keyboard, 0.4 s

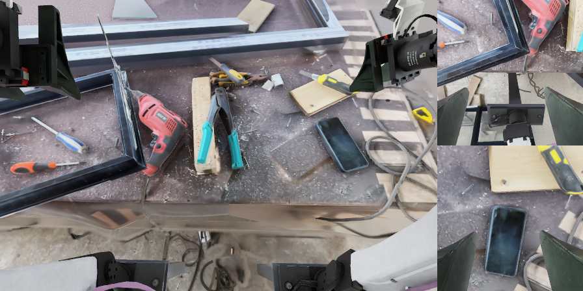R 341 387 367, -33 76 55, 90 8 43, 71. L -270 254 228, 2 89 46, 100 -2 0, 87. Camera 570, -1 89 46, 100 1 0

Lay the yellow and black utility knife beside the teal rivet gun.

R> d13 f29 w36 i3 q7 j1 x1
